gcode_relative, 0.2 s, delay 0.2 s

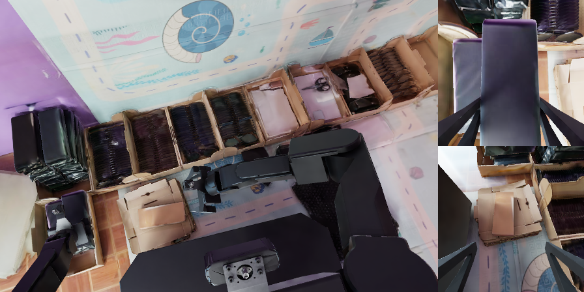R 332 62 185, 5 71 -70, 100 -6 1, 99. L 334 449 126, 51 2 -86, 4 -100 0, 73. Camera 96 30 1182, 35 -9 -93, -24 -97 0

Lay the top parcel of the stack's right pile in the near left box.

T1 G91 G1 X0.0 Y0.0 Z0.0 A0.0 B0.0 C0.0 S99.9
T2 G91 G1 X1.2 Y5.6 Z-10.9 A0.0 B-0.2 C-0.2 S31.9
